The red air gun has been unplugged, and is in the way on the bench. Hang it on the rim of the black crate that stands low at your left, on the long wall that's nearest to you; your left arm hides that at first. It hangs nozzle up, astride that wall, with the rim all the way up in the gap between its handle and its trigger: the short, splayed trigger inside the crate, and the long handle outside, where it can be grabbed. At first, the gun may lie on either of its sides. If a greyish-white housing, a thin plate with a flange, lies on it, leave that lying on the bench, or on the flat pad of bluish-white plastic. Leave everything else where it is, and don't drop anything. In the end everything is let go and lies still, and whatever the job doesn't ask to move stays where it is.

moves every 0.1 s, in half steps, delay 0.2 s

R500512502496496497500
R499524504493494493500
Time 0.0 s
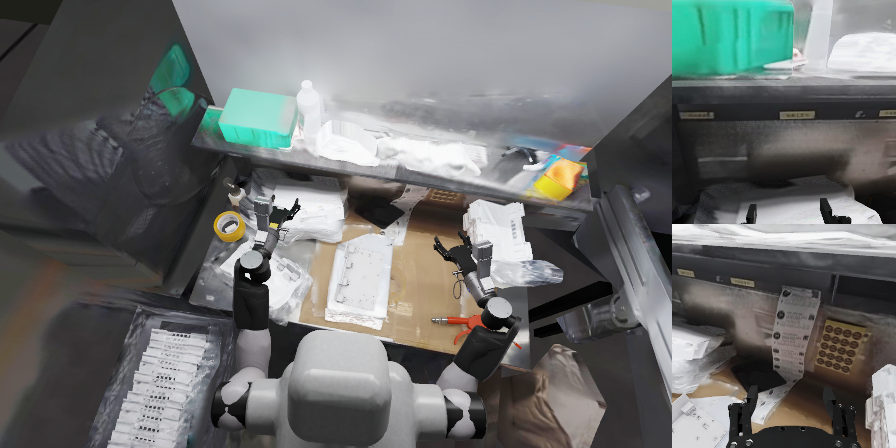C565 R586743356475527593597503525071e572768235 L461742389521528594598498478070e440767259

R497548508484488485500
R492566509477482480500
R489568506478480476500
R485562503480478474500
R482558497480476474500
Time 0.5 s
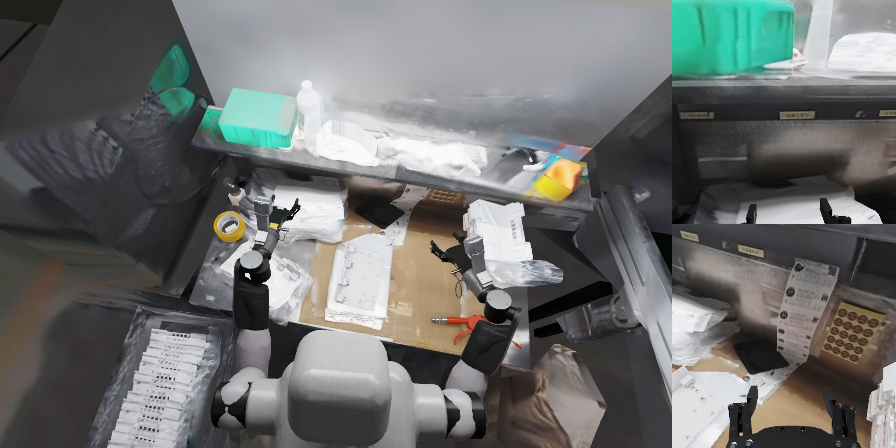C565 R585752357471540587594495534071e581766235 L461742389521528594598498478070e440767259

R483556493480478474500
R484552489485478473500
R483550483485476473500
R490552474483476472500
R495552469483476472500
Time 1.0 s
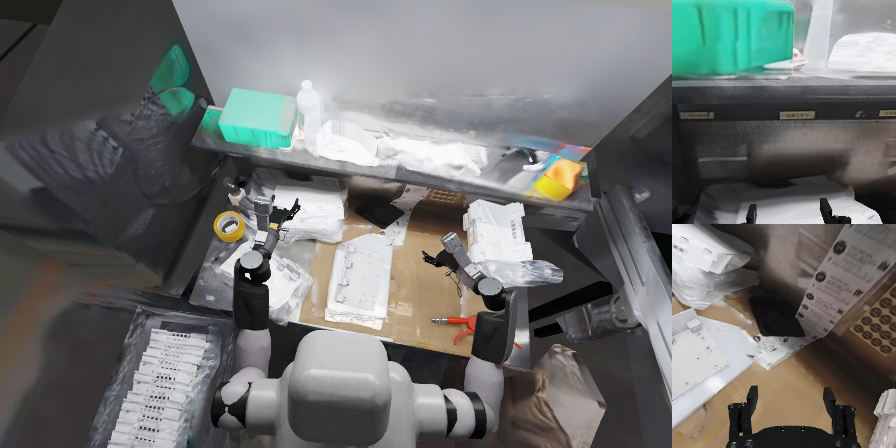C565 R581766356466560573583482553071e596759235 L461742389521528594598498478070e440767259

R503552460483476472500e564448485
R510552455482476474500e566440483
R524552447483478472500
R531548441482478474500
R521530461489486484500
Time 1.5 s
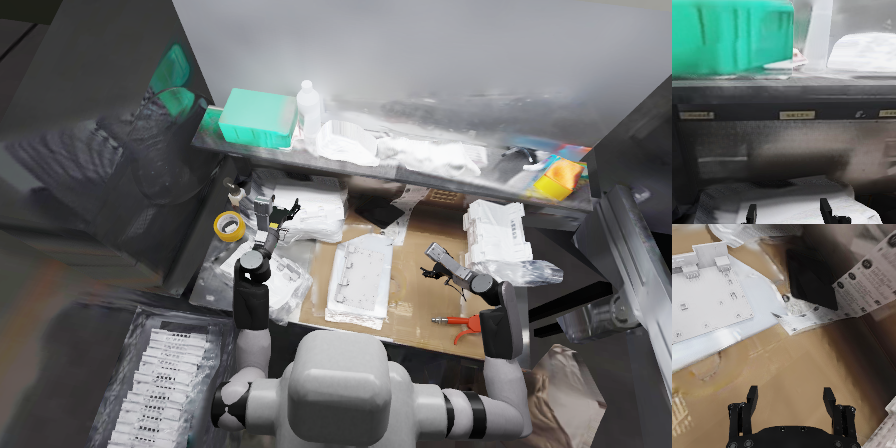C565 R581778347469577556564474572071e609748233 L461742389521528594598498478070e440767259

R526522460488486486500e541444487
R534522449485482483500e550428483
R537522452487486483500
R537516450486486487500
R541512442484482487500e531432483
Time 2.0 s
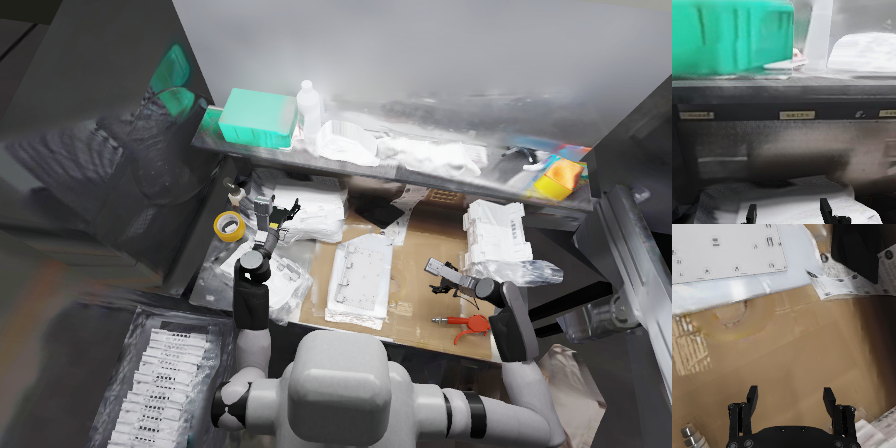C565 R587784336474587542548474583071e619735229 L461742389521528594598498478070e440767259

R542508449486484487500e533426488
R542508445484480487500
R542506438480476488500
R534504455485484491500
R531502463487486494500e514450501
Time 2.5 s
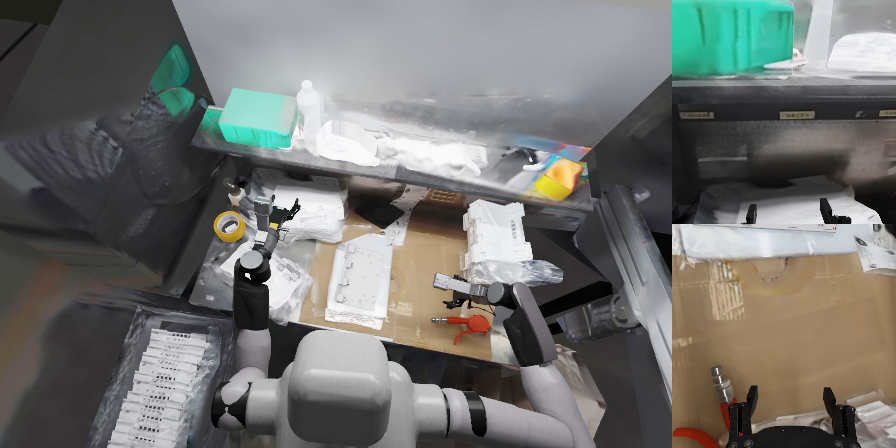C565 R596786323477593527531481593071e625722226 L461742389521528594598498478070e440767259

R527500460485482495500e515446505
R531502463485482493500
R519502475491490496500
R515500482492492497500
R515500482492490497500e508464510
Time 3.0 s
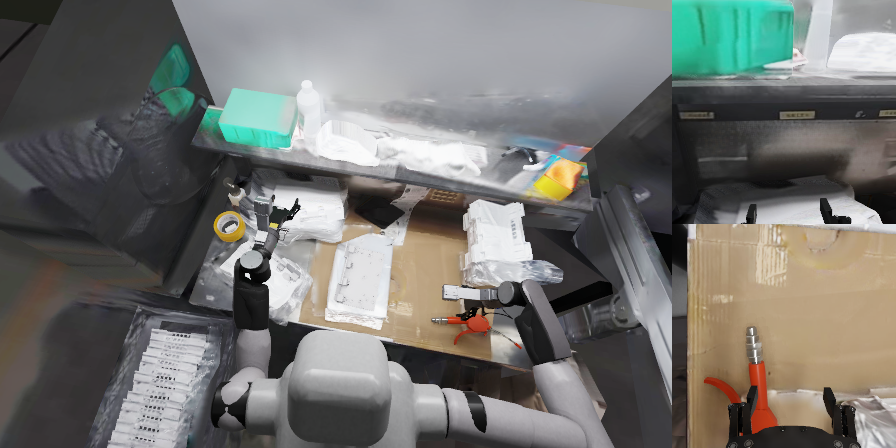C565 R602786313478597512516491598071e628713226 L461742389521528594598498478070e440767259

R517500485492490497500e508460510
R513504482492492497500
R511504484492494499500
R510500488494494499500
R510500490494494497500
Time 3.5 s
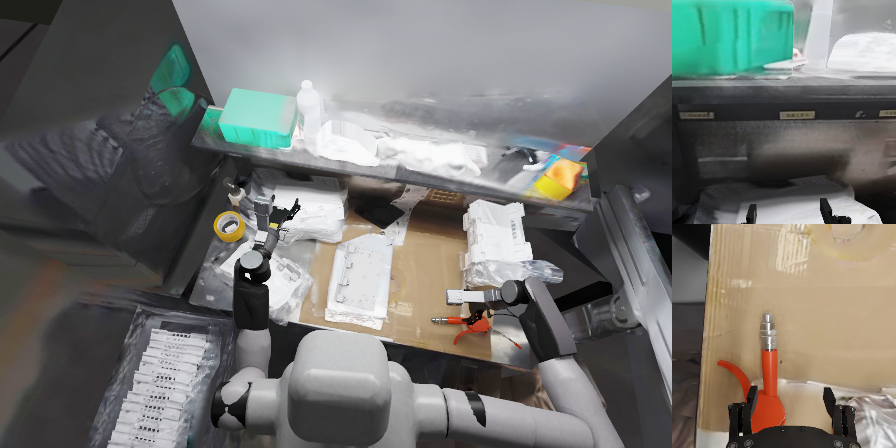C565 R605786310480598505509496600071e629708228 L461742389521528594598498478070e440767259

R510500490496494497500e503480507
R507500495e503482505
R503504494
hold
hold
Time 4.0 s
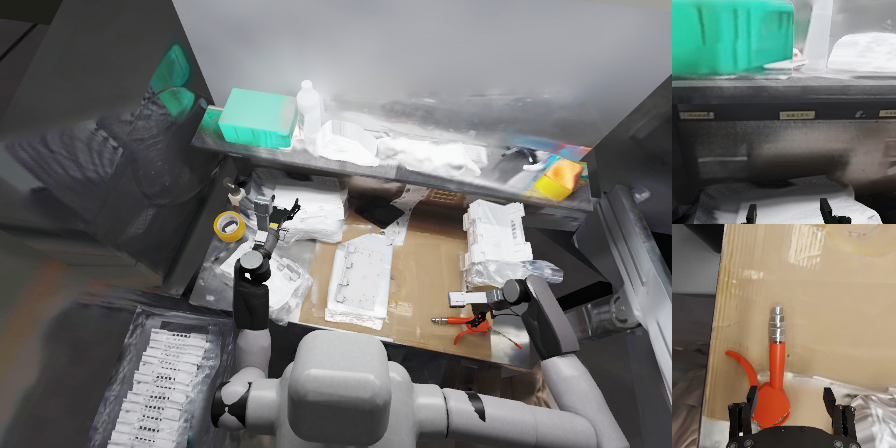C565 R607786308481598502504499600071e629705229 L461742389521528594598498478070e440767259

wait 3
R491514494498500500493
R480528488498500500493
R471546483498498500482
R471554483498498500485
R475550481498498500490
R479538484
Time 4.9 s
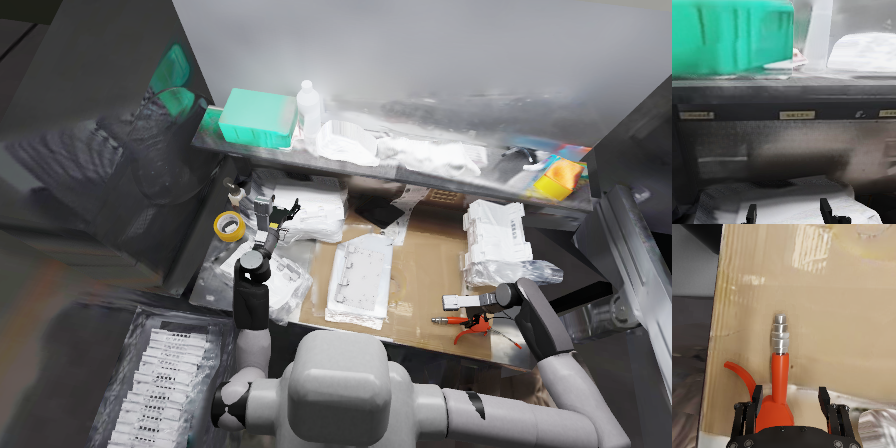C565 R604792306481598502505499600057e630704230 L461742389521528594598498478070e440767259

R488522490
R493520495
R496522497
R501522496
R500518498
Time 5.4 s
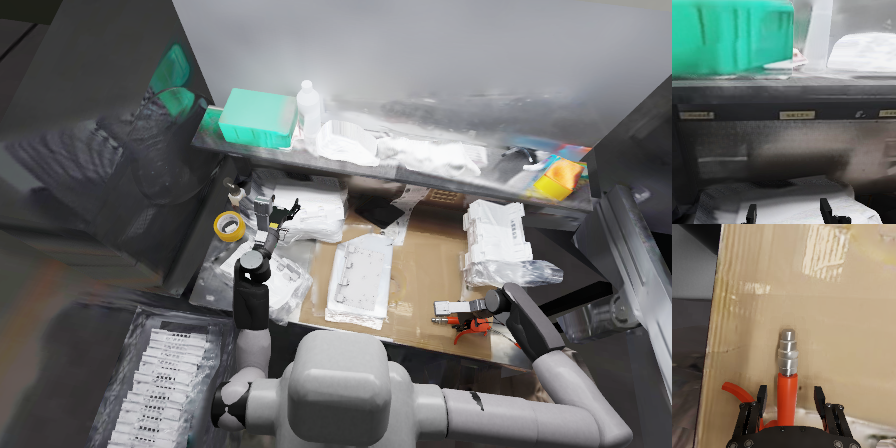C565 R600800305481598501504499600051e630702232 L461742389521528594598498478070e440767259

R500514498
R500514498
R500514498
R500514498
R500510498
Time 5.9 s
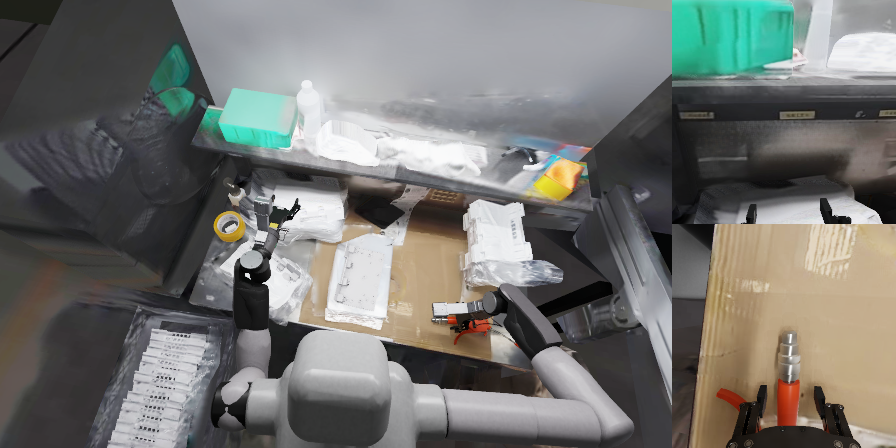C565 R600804304481598501504500600051e630701235 L461742389521528594598498478070e440767259

R500506498498498500460
R500502498500500500460
R500500498500500500461
R500500500500500500476
R500500500500500500476
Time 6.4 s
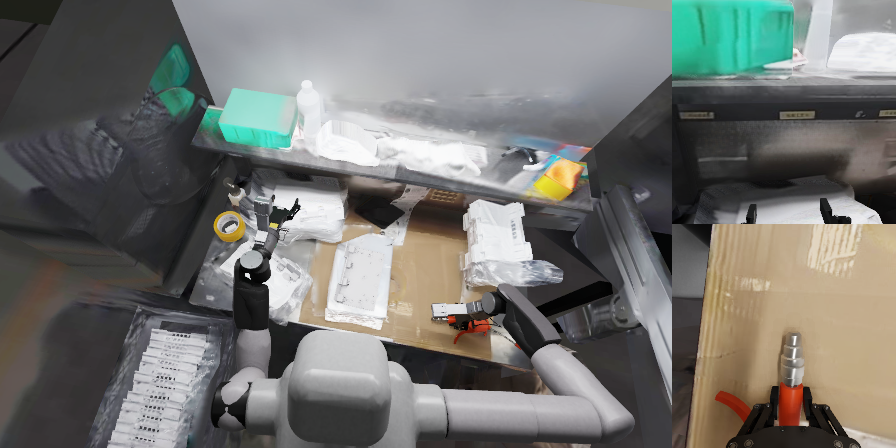C565 R600806304481598501504500600025e630700237 L461742389521528594598498478070e440767259

R500500500500500500476
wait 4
R500484500
R500470500
R488446508501506504490
R480432511503510507490
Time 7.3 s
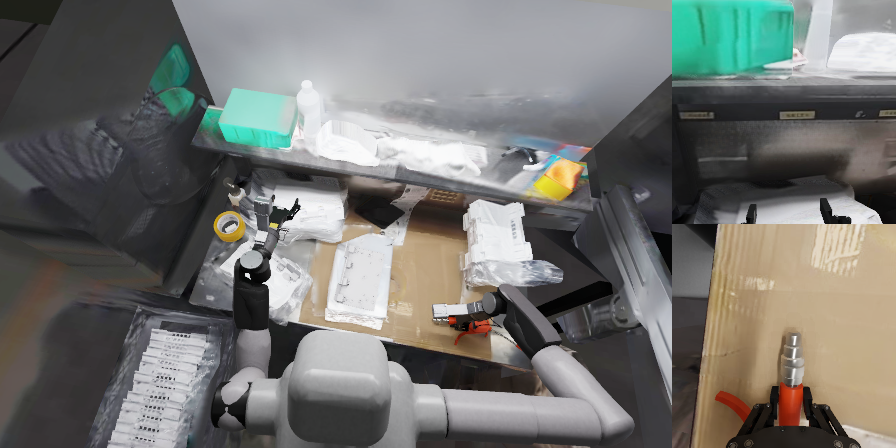C565 R600804303481598499504501600025e630701235 L461742389521528594598498478070e440767259

R481442513505510507490
R469460513504518513490 Le484498501
R455470512501528518490 Le482498501
R447470515500532520490
R446470517502532521490
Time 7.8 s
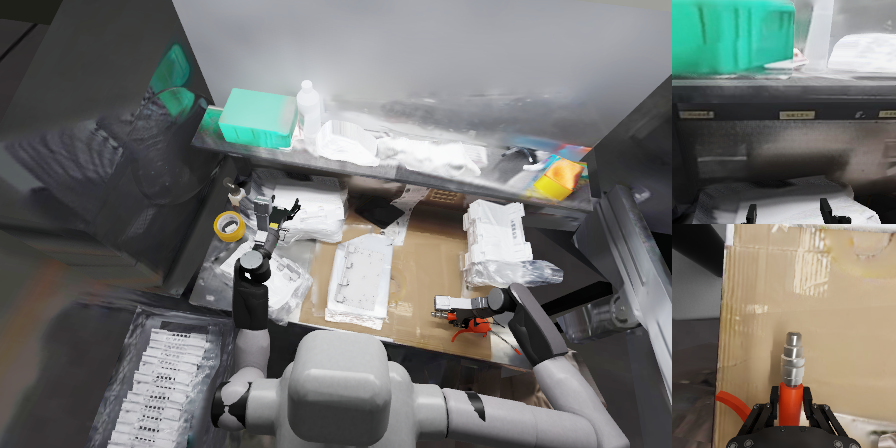C565 R595793304474596502516502599025e629706228 L461742389521528594598498478070e439767259

R444470516502530523490
R444470516500528524490e498504487
R442468518499528526490e499502494
R444470518498528524490
R442470518497526526490 Le486498501
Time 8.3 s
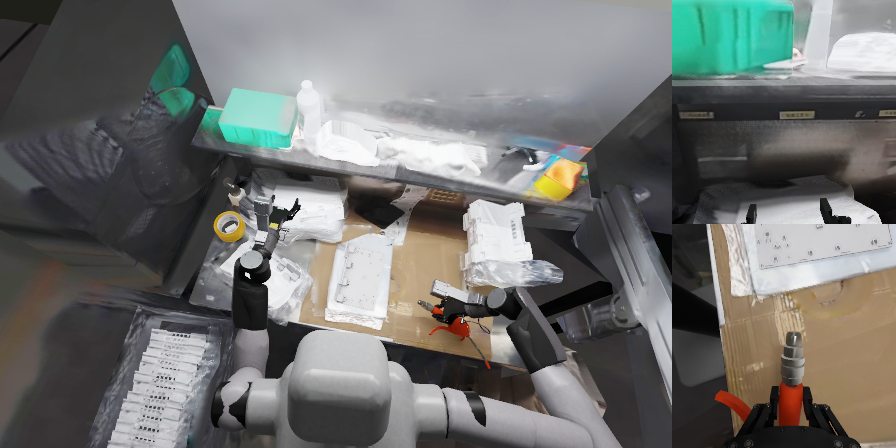C565 R581786308456589512542509590025e628709224 L461742389521528594598498478070e438767259

R439466522497524528490 Le486498501
R439464526497522530490
R438464527497522530490
R462478518499512516490
R462476518499510516490 L499500492504504503500
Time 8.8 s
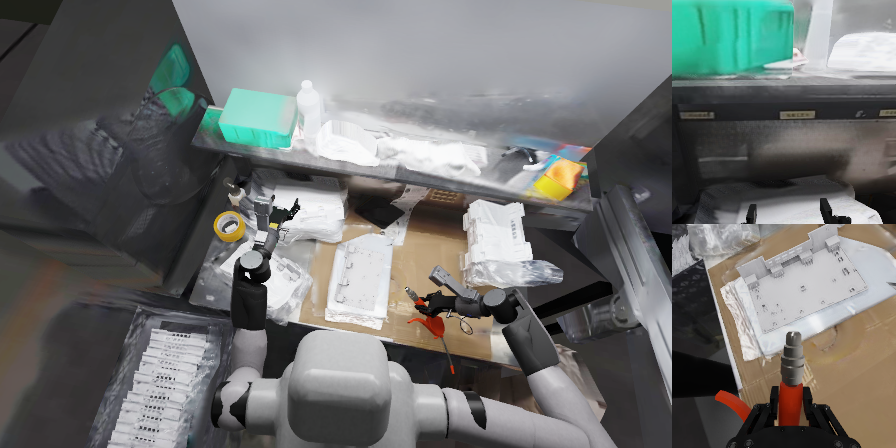C565 R566778313439576521558525578025e627711224 L461742389521528594598498478070e436766259

R449468525495516526490 L497502485508506503500
R460476519496510520490 L495506485504504503500
R460476521497508518490e499514516 L490508474509510508500
R448470531496512524490e500516524 L489504459516518513500
R456472529496510522490 L484514463512514512500
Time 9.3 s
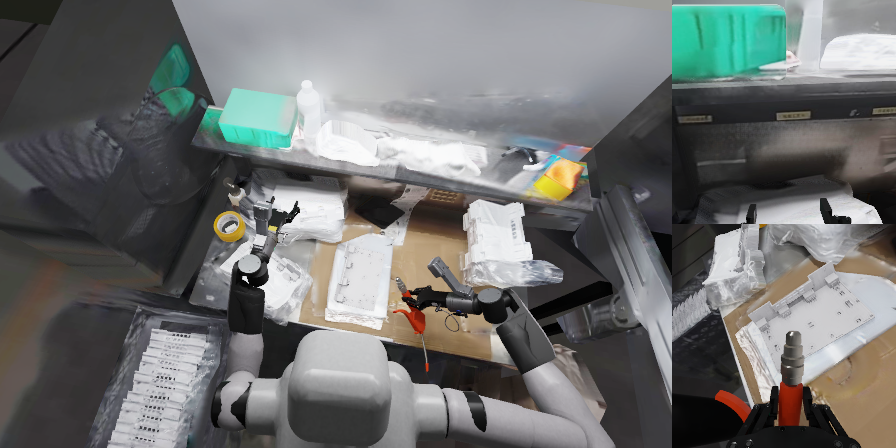C565 R555772317429565526561539570025e627714226 L461742387525523594597501474070e432766255

R458472529496506520490 L487512461510512512494
R449470536496508524490 L488506455514516513494
R451470534496506522490 L487508459512514512495
R449468536496504522490 L487510461510512512500
R444468541494504523490 L489506457512514512500
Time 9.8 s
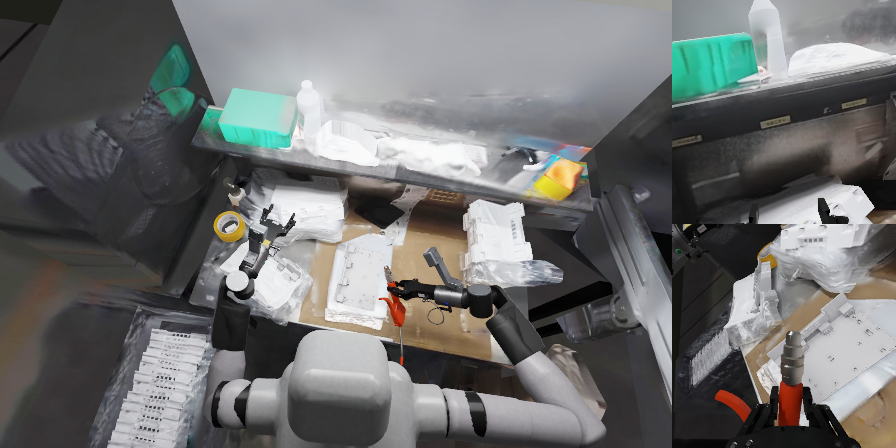C565 R542767324419551529557555562025e627718233 L459742377536514592591516462065e420763242

R437466544493504525490 L488506455514514515500
R435466543493504525490 L488506455512514514495
R436470541494502523490 L490506455510514514495
R436472541492500523490 L490504455512514514500
R458478529495500515490 L493506472506510509500
